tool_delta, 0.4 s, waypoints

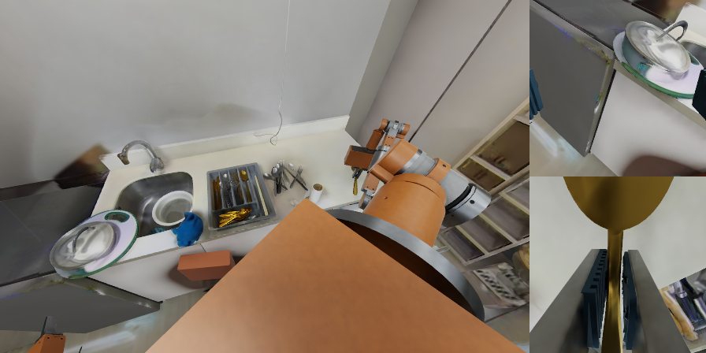R 457 676 622, -1 100 -1, 95 0 -30, 9. L -602 618 1, -65 36 67, 61 -27 74, 88. Base. Head -45 48. Camera 765, -1 74 67, 100 1 0

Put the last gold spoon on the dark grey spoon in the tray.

R495491462500501502491 L500500500500500500500 B500500500 E501500
